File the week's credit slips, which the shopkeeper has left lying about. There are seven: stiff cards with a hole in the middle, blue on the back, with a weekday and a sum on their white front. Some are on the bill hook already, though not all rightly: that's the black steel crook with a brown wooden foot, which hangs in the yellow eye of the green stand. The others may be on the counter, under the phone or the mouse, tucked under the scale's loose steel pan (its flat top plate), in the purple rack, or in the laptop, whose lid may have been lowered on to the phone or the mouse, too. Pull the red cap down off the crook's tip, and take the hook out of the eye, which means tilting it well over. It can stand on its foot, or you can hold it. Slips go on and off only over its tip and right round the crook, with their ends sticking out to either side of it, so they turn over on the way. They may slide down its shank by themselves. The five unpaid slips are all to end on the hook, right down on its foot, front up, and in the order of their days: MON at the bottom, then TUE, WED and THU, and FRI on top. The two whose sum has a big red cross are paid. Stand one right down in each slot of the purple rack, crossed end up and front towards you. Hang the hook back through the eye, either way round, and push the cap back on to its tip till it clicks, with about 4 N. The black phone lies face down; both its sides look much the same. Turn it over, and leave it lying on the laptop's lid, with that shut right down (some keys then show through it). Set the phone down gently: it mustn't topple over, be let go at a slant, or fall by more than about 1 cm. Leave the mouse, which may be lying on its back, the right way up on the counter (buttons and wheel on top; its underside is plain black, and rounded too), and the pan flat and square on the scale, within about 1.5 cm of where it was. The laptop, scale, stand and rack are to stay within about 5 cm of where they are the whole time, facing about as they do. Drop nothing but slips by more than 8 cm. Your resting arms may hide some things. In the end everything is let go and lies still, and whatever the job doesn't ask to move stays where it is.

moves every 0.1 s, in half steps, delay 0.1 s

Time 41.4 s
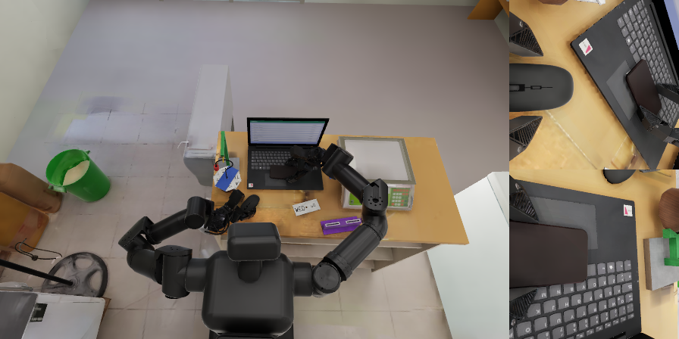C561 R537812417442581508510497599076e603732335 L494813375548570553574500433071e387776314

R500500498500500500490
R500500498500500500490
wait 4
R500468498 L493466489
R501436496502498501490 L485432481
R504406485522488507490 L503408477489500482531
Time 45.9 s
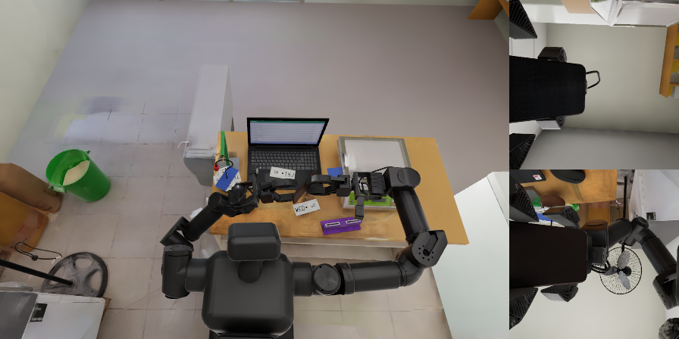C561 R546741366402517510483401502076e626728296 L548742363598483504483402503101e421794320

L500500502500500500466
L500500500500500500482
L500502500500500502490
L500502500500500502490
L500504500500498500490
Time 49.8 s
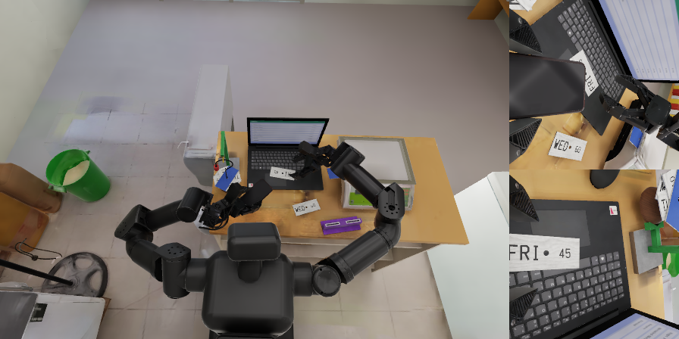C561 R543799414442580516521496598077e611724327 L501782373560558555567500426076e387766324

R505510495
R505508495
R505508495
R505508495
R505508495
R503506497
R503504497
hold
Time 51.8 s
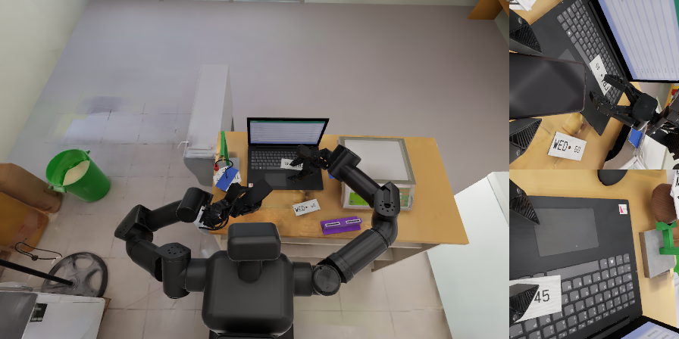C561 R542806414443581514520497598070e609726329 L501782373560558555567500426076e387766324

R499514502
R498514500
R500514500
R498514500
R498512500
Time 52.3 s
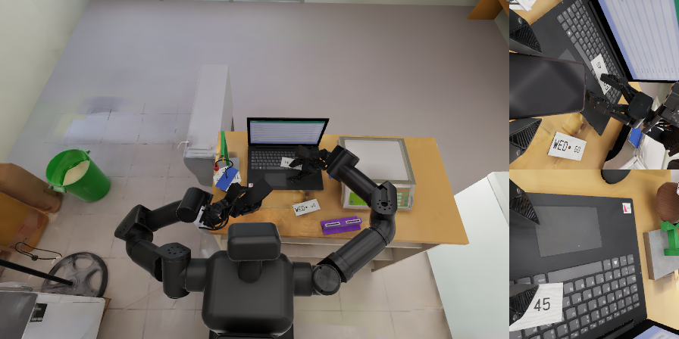C561 R542809414443581513519498598070e608728330 L501782373560558555567500426076e387766324

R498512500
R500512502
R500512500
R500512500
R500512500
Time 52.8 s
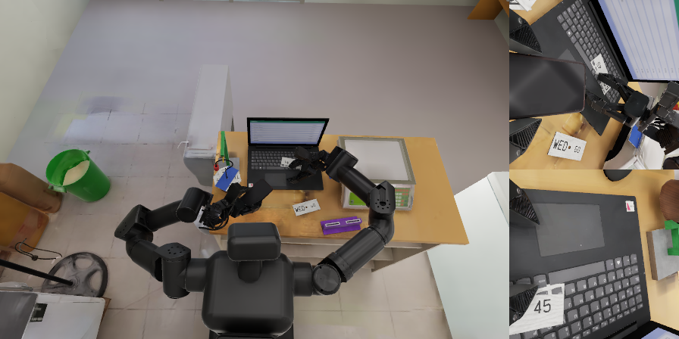C561 R541811415443581513519498598070e607729331 L501782373560558555567500426076e387766324

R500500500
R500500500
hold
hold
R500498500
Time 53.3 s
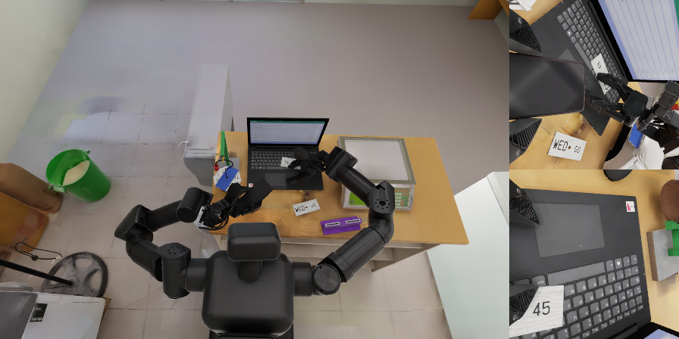C561 R541812414443581513519498598070e607729331 L501782373560558555567500426076e387766324

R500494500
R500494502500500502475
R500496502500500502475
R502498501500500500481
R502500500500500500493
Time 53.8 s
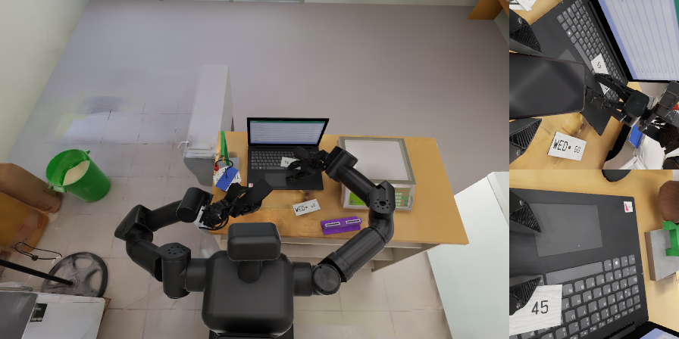C561 R541811415442581513519498598050e607729331 L501782373560558555567500426076e387766324

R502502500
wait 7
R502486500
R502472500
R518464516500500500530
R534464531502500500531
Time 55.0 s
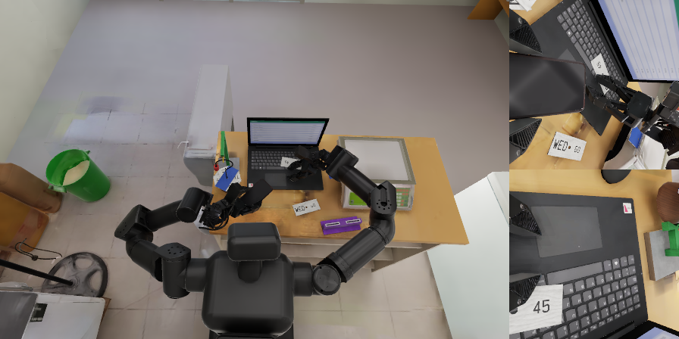C561 R542809415443581512519499598049e608728331 L501782373560558555567500426076e387766324

R547472542502502500523
R542480539502502501509
R537486534
R529492526
R522492522500502500500
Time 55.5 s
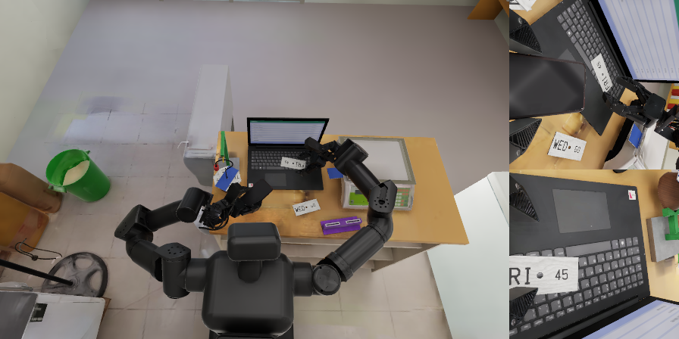C561 R552804423443581514520498598076e606728333 L501782373560558555567500426076e387766324

R516492517
R513492513
R509494512
R509494510
R506494509
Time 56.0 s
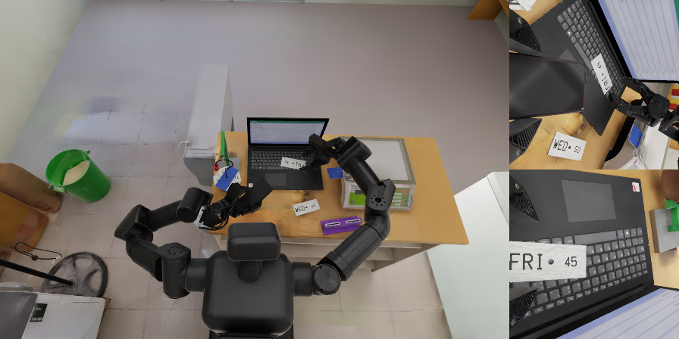C561 R557803426443581514521498598076e604728334 L501782373560558555567500426076e387766324

R506494509
R506494509
R506494509
R501494506
R497496503
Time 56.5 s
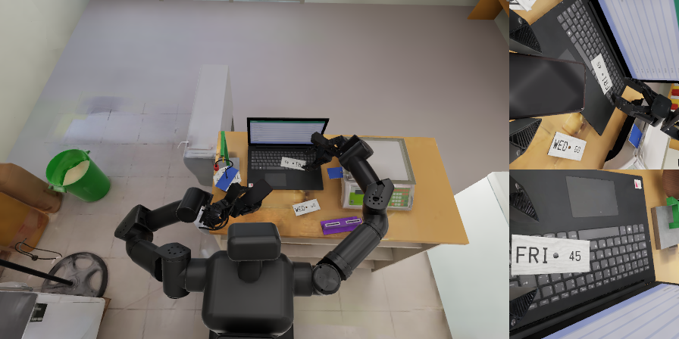C561 R559803428443581514521498598076e603729336 L501782373560558555567500426076e387766324

R496496501
R496496501
R496496501
R496496501
R496494501
R498496500
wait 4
R496502501502502500493
R494506501502502500493
R496508499500500500495
R498510500
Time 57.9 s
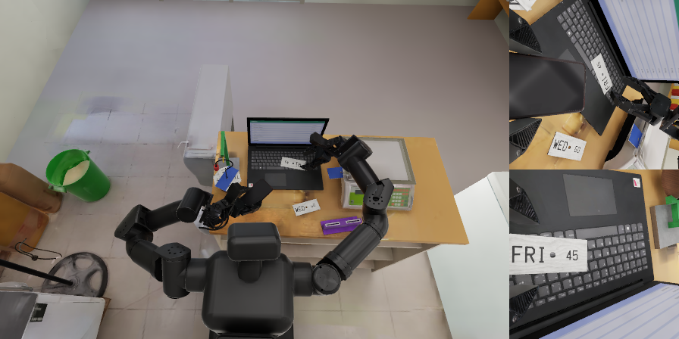C561 R558803428443581515521497598071e603729336 L501782373560558555567500426076e387766324

R496514501
R496514501
R496512501
R496508501
R496510501
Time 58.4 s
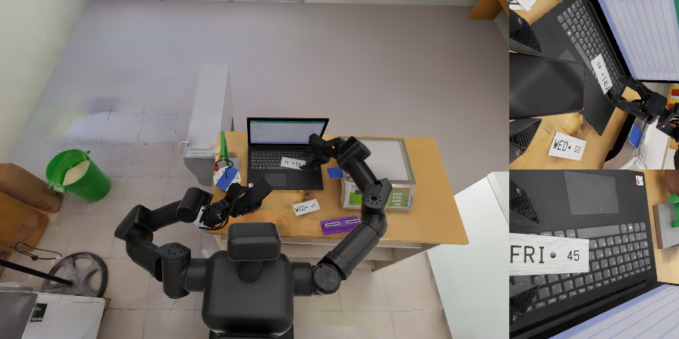C561 R557806428443581515521497598070e602730336 L501782373560558555567500426076e387766324

R496512501
R496512501
R494512501
R495512503
R494512501
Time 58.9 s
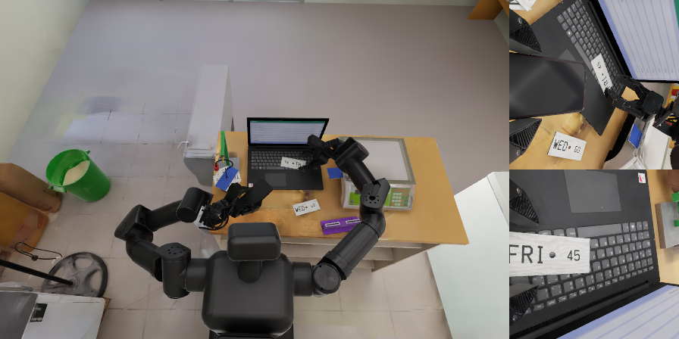C561 R556808429443581515521497598070e601731337 L501782373560558555567500426076e387766324

R496510501
R496510501
R498512500
R498512500
R500512500
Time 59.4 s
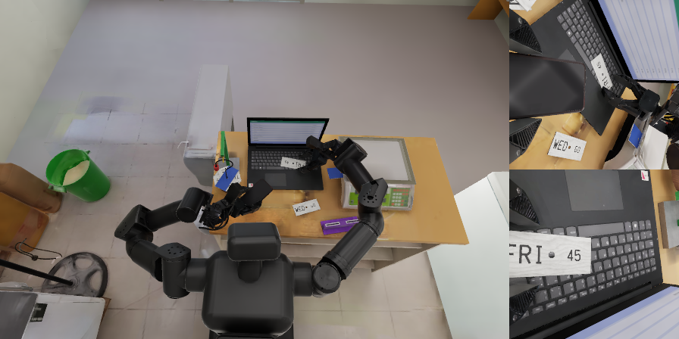C561 R555811429443581515521497598070e600733338 L501782373560558555567500426076e387766324

R498512500
R500500500
hold
hold
hold
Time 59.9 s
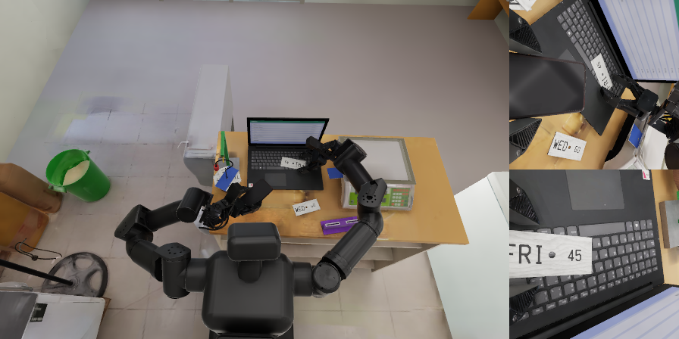C561 R555812429443581515521497598071e600733338 L501782373560558555567500426076e387766324

R500498500
R500496500
R502496500500500500474
R502498501500500500474
R502500500500500500480
R502500500500500500490
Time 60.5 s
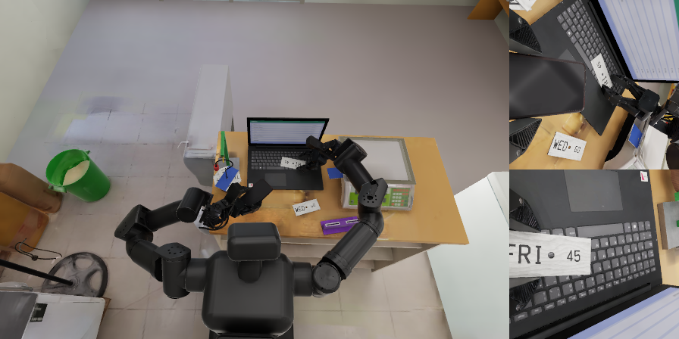C561 R555810429443581515521497598055e600733338 L501782373560558555567500426076e387766324

R502500500500500500490
R502500500500500500490
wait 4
R502466500
R502430500
R503434460498490500490
R500460416494480501490
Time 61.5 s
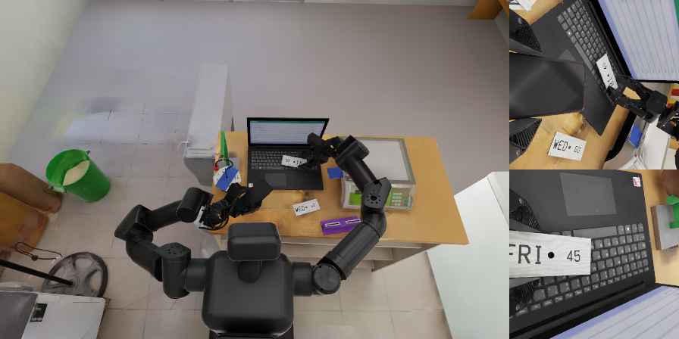C561 R555803427443581513520498598055e603729335 L501782373560558555567500426076e387766324

R507490383492484500490
R506500373496488501490
R505504367498488500490
R504504365498488500490
R502502366500486500490
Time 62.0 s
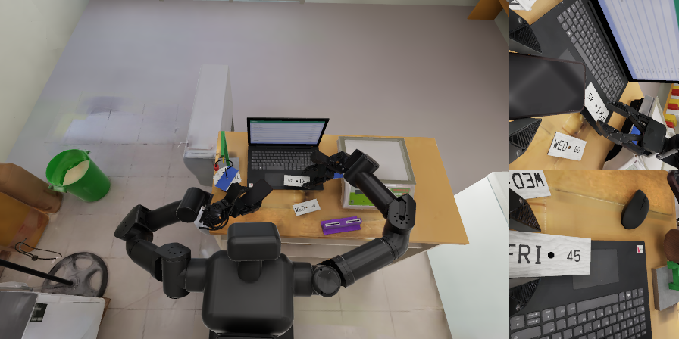C561 R557801397442581502506502600055e618726316 L501782373560558555567500426076e387766324

R505502367500486500490
R502504366500486502490
R503504368502488501490
R501510376502484501490
R500516389502480501490
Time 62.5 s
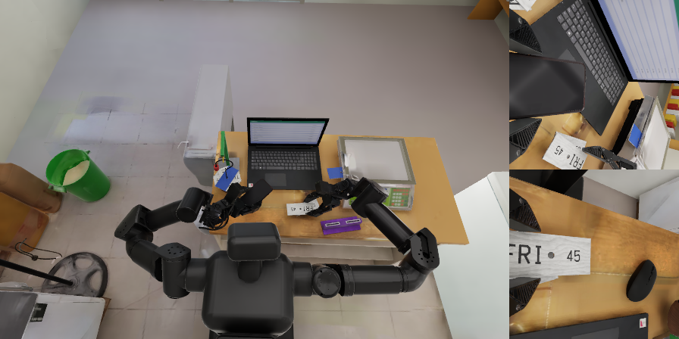C561 R559803363443582495493501600055e627730290 L501782373560558555567500426076e387766324

R499542435500488502490
R498566476
R500558492
R501542494
R500520498500498500516
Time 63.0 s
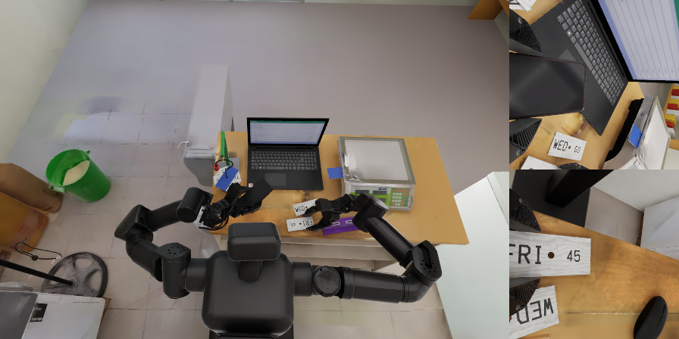C561 R559813352442581492486499599055e627733282 L501782373560558555567500426076e387766324

R500508498498498500516
R500502500500500500513
R500502498500500500506
hold
hold
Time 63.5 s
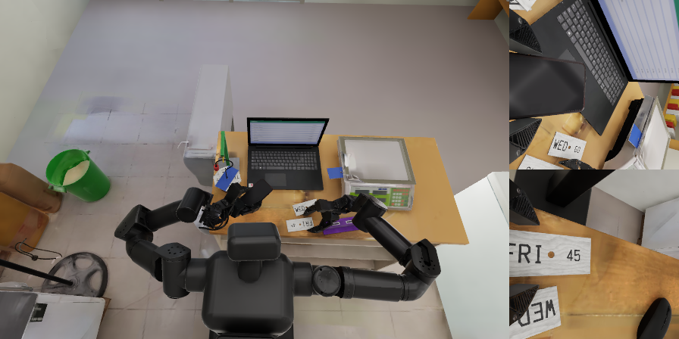C561 R559815352442581492486499599070e627733282 L501782373560558555567500426076e387766324

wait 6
R509466502
R519432504
R519412543504514501460
R513412569505524503460
R507416595508532506460
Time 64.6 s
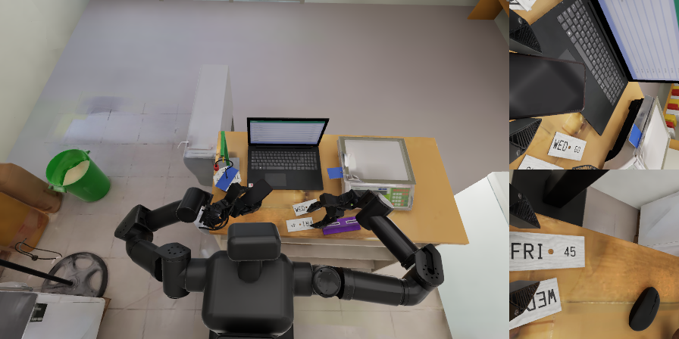C561 R561803355441581495492501600053e627732280 L501782373560558555567500426076e387766324

R503420615508540508464
R500424619508542506476
R500424619508542506487
R500422617508542506500
R502422619508542506500
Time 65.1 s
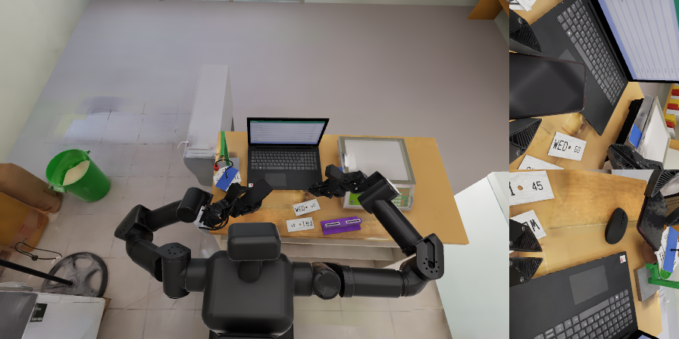C561 R562785383439576521529497596006e627728289 L501782373560558555567500426076e387766324

R500420617508542506500
R500422617508542506500
R499422615508542506500
R499422615508542506500
R499420615508542506500
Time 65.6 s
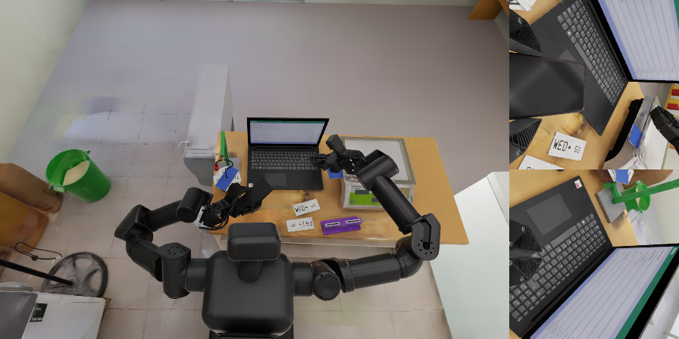C561 R562766414448570549565495576006e622719304 L501782373560558555567500426076e387766324

R497422616506542509500
R497422614506542509500
R499424613506542507500
R497426614506540507500
R495426614506540509500
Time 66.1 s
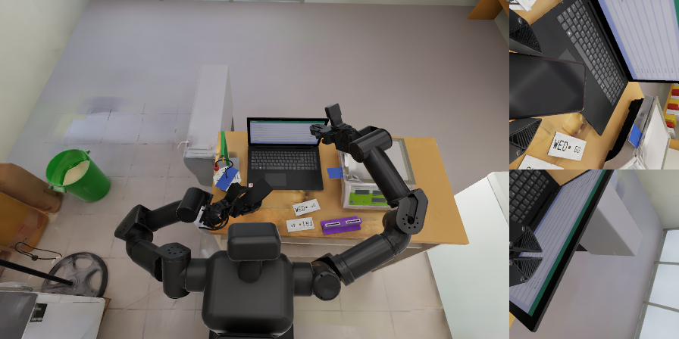C561 R563747443468564570590497544006e611711322 L501782373560558555567500426076e387766324

R496458610506532507500
R495488608505522505500
R497530583501512504500
R498552558
R503564512
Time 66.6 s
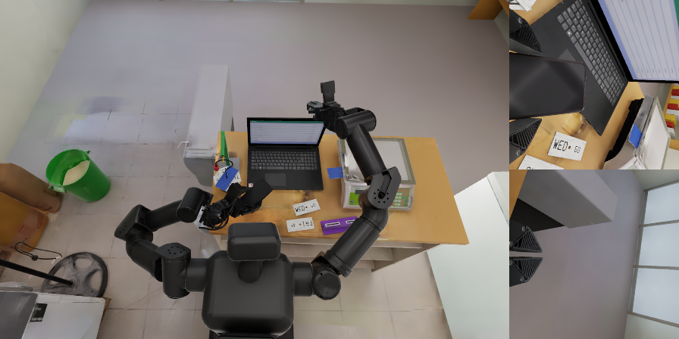C561 R562742469481559578597500524006e596708338 L501782373560558555567500426076e387766324

R500562473
R498540433496498501500
R497516410494498499500
R493512403491498498500
R493518403489498498500
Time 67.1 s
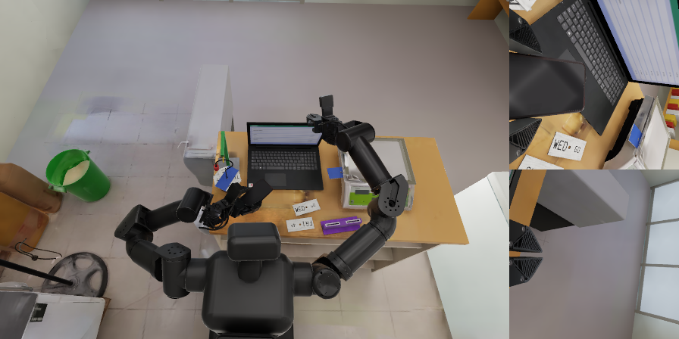C561 R563753457482562576597500523005e605713331 L501782373560558555567500426076e387766324

R493528405487498497500
R494534407487498497500
R493540411487498497500
R495548413487498497500
R495556419489498498500
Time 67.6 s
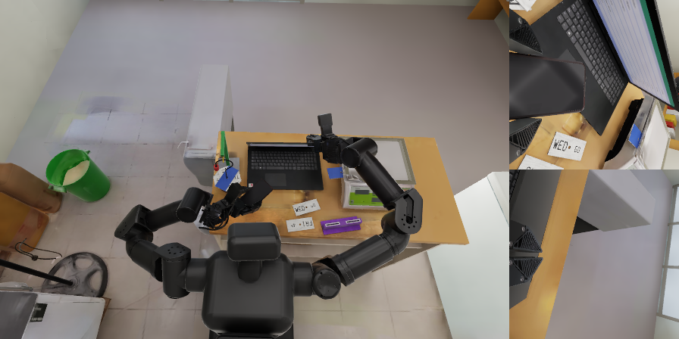C561 R562762433484570569597500523005e615716320 L501782373560558555567500426076e387766324

R496564423489498498500
R497572427491500498500
R496574433
R497568445
R498560457
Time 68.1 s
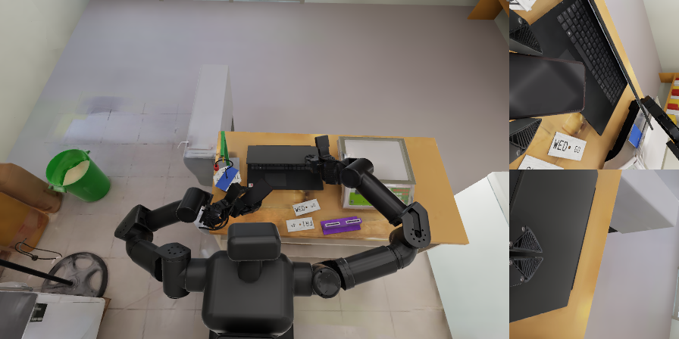C561 R561777416485574565597499523005e621722310 L501782373560558555567500426076e387766324

R498554466
R498558467
R499560471
R498560474
R499560478
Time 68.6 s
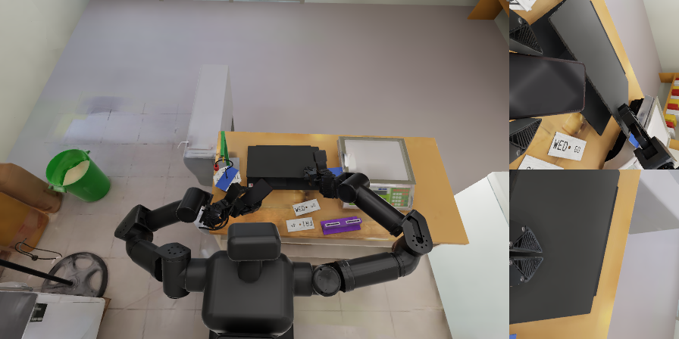C561 R561791409485574565597499523005e623726304 L501782373560558555567500426076e387766324

R499562480
R500560482
R498560484
R498536490
R498514492
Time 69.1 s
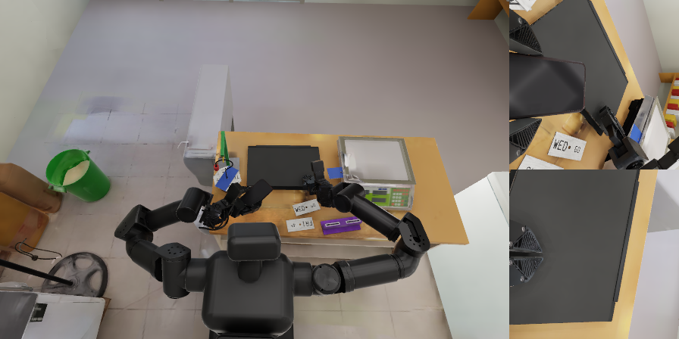C561 R561805405485575565597499523005e624730302 L501782373560558555567500426076e387766324

hold
hold
R499504502
R498508500
R498512500
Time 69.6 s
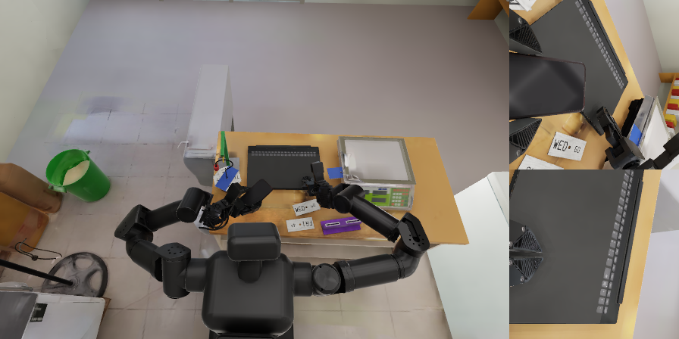C561 R561806405485575565597499523005e624730302 L501782373560558555567500426076e387766324

R498512500
R500514500
R500514500
R500514498
R500516498
